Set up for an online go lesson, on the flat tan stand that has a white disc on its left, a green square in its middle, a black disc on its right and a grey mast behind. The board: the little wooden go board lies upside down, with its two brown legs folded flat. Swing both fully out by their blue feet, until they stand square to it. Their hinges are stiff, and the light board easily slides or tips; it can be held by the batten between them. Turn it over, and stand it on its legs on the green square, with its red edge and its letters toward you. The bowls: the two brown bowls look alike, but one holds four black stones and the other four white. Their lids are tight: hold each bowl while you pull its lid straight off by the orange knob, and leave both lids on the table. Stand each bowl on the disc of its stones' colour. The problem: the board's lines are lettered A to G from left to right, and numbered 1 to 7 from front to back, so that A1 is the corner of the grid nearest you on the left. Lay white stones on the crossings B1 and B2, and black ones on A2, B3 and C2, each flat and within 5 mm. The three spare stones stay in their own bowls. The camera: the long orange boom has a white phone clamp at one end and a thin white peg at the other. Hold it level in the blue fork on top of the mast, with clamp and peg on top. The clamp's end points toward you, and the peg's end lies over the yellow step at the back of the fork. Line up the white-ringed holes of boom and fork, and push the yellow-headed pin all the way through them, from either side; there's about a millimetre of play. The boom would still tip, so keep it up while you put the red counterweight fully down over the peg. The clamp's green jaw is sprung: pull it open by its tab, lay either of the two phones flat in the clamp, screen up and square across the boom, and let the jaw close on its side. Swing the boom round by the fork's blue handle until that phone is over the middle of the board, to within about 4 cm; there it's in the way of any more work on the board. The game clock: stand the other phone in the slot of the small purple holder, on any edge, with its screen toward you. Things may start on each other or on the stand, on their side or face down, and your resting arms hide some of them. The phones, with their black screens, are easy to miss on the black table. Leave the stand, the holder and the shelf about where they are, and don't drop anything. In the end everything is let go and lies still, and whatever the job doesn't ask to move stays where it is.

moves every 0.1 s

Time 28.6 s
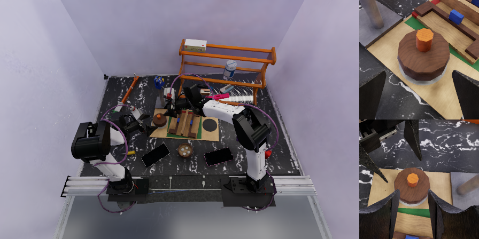C559 R470679374406534507505493600039 L454697370580520557558500419091

R495524503493490495500 L506494494503502498500
R499520496493493496500 L505495494502502498500
R502519490493494497500 L505497493
R502518490493495497500 L505497492
R502517492493496497500 L504498493
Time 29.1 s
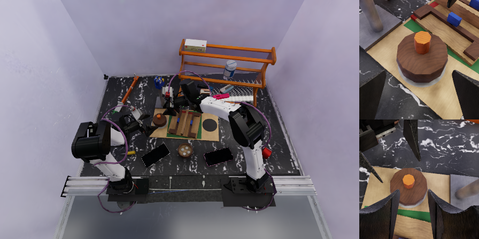C559 R468680375406535502500494600039 L455696370580519557558500418091

R502517493493497497500 L503498496
R502516494494497498500 L501497499
R502513496495498498500 L500497500
R501506498
hold
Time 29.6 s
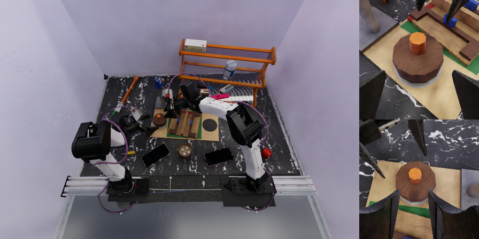C559 R469686373408538496496501600039 L455696368581518556556500417091

R499496501
R499496501
R499497501
R500498501
R500498501
R500498501
R500498501
R500498501
R500498501
R490505501502501501500 L507505508501498500500
R480511502502502502500 L514509517503496500500
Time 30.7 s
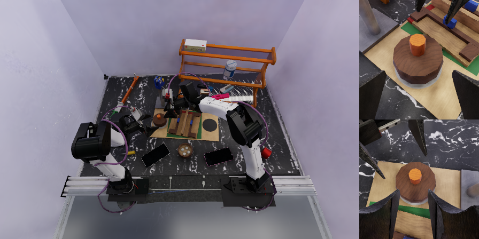C559 R469685374407537497496500600039 L456696369581517555556501417091

R474518502502502502500 L520515520502497500500
R470527500 L520519522501497500500
R472527496499501499500 L515513523502497500500
R477521496 L513508522503498500500
R484510499 L508503518503498500500
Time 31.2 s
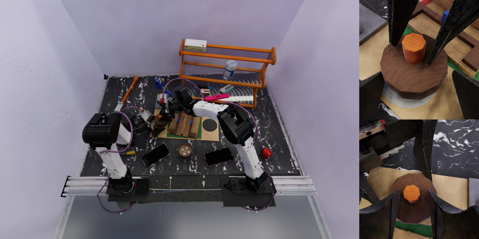C559 R462693373407537496495500600039 L464703371582519554555498417091

R490504501 L503500515503497500500
R492502501 L500497513504497500500
R493502501 L499497512504497500500
R494503500 L499497512503498500500
R494504499 L499498511502498500500
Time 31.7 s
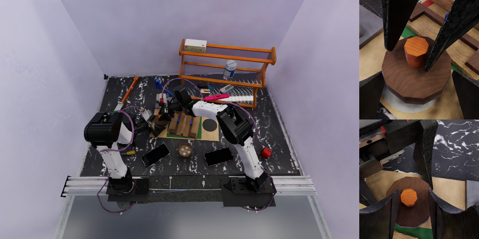C559 R460693374407537497496498600039 L465704373582519555556499417091

R495505499 L500499509
R496504498 L500499506
R498503499 L500500503
hold
R501501500500500500461 L500499501501500500460
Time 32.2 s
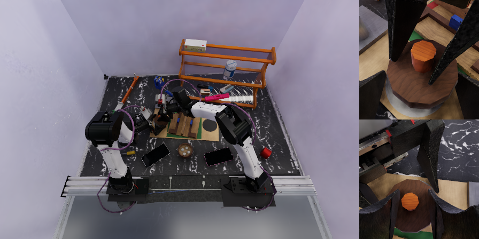C559 R459694373407537498498499600032 L465704374581518556557500418086

R501501500500499500461 L500499501501500500460
R501501500500499500475 L499499501501500500460
R501501499500499500480 L500499500501500500460
R501501499500499500480 L500499500501500500460
R501501499500499500480 L500499500501500500460
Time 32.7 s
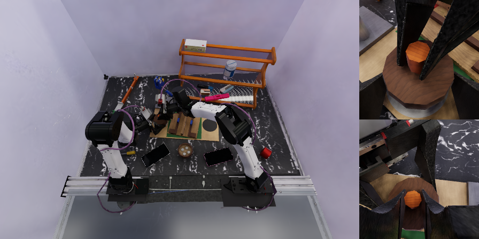C559 R459694374407537498498499600021 L465704375581518556557500418081

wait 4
R499493500501499501490 L498511494495498501490
R497486501502498503490 L496522489489497501490
R496477501504498505490 L495533483484496502490
R494469502505497506490 L494543477479495502490
R495462501504497506490 L494547475477495503490
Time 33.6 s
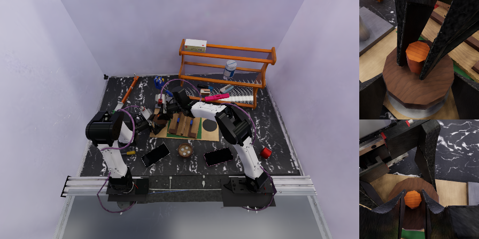C559 R459694374407537498498499600021 L465704375581517556557500418081

R495454500504497506490 L493550473475495503490
R495446500504497506490 L493550473475496503490
R495439500504497506490 L493550473475496503490
R498438502505497507490 L493549473475495503490
R502440503506497508490 L493549473475496503490
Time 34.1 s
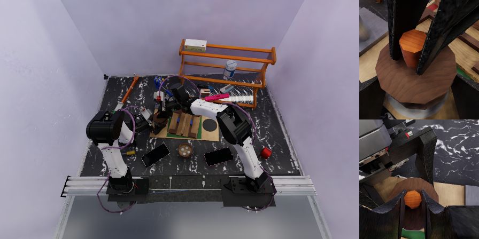C559 R458689374407537496496500600021 L465704375581516556557500418081

R507448503507498508490 L493549473476496504490
R512457503505499506490 L493549473475496504490
R514463505505500505490 L493549473475496504490
R516467505504501504490 L493549473476496504490
R513471503504501503490 L494539478480497503490
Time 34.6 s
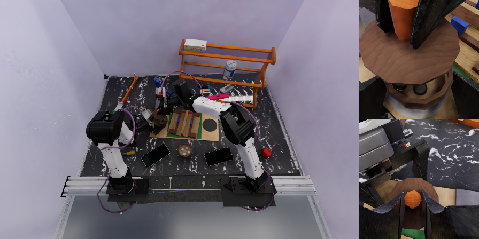C559 R460683376406534496495498600021 L465704375581516556557500418081

R510473499504500503490 L496530483485498503490
R508476496503500502490 L497519489490499502490
R507477496503500502490 L499509494494500501490
R507478496503500502490 L499504496497500501490
R507478496503500502490 L500499499499501501490
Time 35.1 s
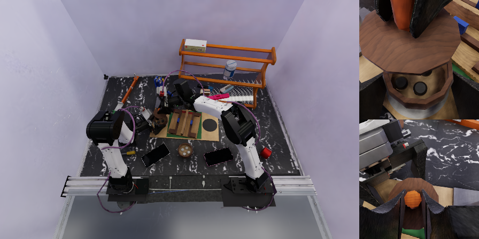C559 R461682376406533497495497600021 L465704375581516556557500418081

R506478497503500502490
R504482498503500502490
R503491500
R502501501
R501508501
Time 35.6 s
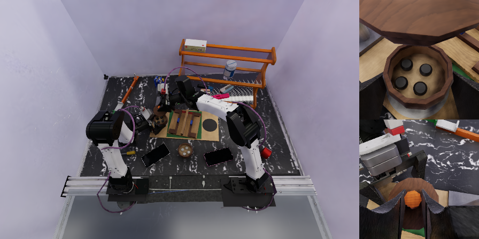C559 R462674375405531497495493600021 L465704375581517556557500418081

R500508501
R499508501
R499506501
R499506501
R499506501
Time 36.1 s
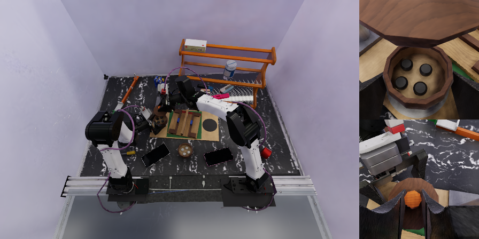C559 R462675375405531497495493600021 L465704375581518556557500418081

R499506501
R499506501
R499506501
R509501506499508500490
R519497511500516502490
R539491513500527502490 L500489499
R554474516502535504490 L500478499
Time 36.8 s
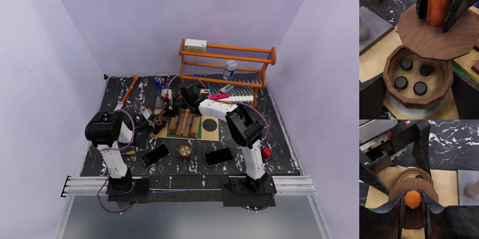C559 R470686374408538506507501600021 L465703375581518556557500418081

R569452519506543507490 L506467499
R577443522510548509490 L512461499501499500490
R585452519509551508490 L523465501497494500490
R589466518506553507490 L532471502492489501490
R592479516504554506490 L543474504492487500490
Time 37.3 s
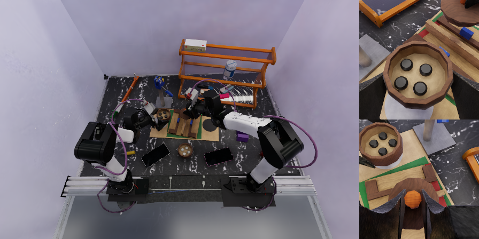C559 R501679374424538553556497583021 L473688373580518557557502418081

R594486514504554506490 L549474506495486500490
R596488512504554505490 L553482507497486499490
R597488510505554505490 L555490507498486499490
R597486509506554505490 L556495507498486499490
R599488507506554505490 L557498509498486499490
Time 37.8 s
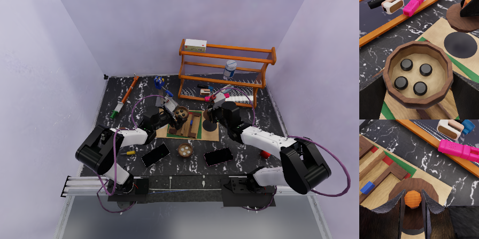C559 R535682375466539586592496538021 L499682370577520560561502421081

R599491504505554505490 L559501509498487499490
R600494501504553505490 L560500508499487498490
R600497498504553504490 L559505507500488497490
R600500496504552503490 L559511506501489496490
R598503494504552503490 L551521506501490496490
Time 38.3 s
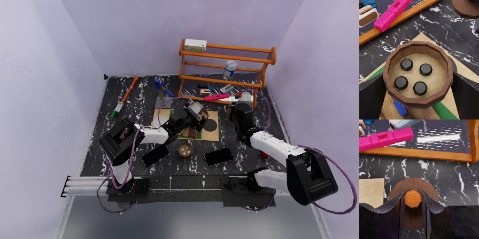C559 R570682376519536591598498480021 L524686368574524563565502424081

R597505493504552503490 L545525507501491496490
R594512492503550502490 L535521507502493494490
R591517492503549502490 L530514508504494492490
R579511496504543501490 L521508508504495491490
R569501502508538500490 L515505508505496491490
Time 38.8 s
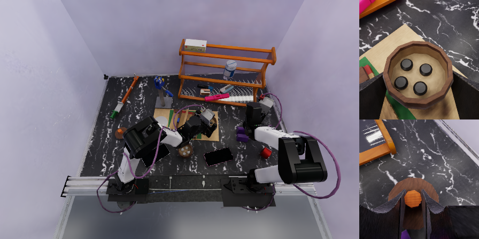C559 R603694371563543565573493432021 L535701367571528565567503426081

R550494509511529499490 L510502508504496491490
R537495511512522498490 L508499508504497492490
R521499510511514498490 L507498507504497492490
R513500509511510498490 L506501505503497493490
R509497509511508498490 L505501505503497494490
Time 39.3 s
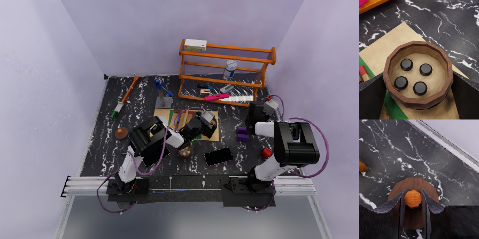C559 R613701372573542554561494421021 L536703368571525566568502426081

R508496506510507498490 L504500504502497495490
R508499502508507498490 L504500503501497496490
R508502499506507498490 L503500503501498496490
R508501497505507498490 L503500503501498496490
R507499496504506498490 L503500503501498496490
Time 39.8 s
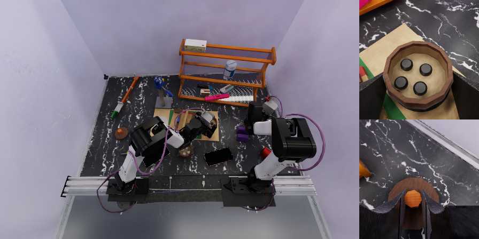C559 R613702374574539555561497420021 L537703369571524567568502427081

R506499494503506498490 L503500502501498497490
R506499494502506498490 L502500501
R506499494502506498490 L501500501500499499514
R506499494502506498490 L500499500500500499511
R506499494501505499490 L500499500500500500511
